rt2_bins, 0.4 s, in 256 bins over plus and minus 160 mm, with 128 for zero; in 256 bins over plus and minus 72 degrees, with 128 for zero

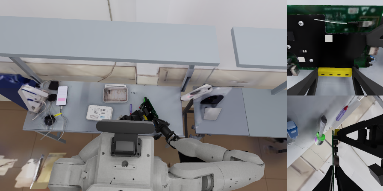R 379 -131 79, 74 65 -19, -37 62 69, 7. L 396 -61 50, 37 -60 -71, -86 -51 -1, 55. Camera 13 -48 1372, 38 0 -92, 5 -100 2

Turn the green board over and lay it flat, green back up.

0 128 128 128 128 128 128 255 128 129 128 128 128 128 199
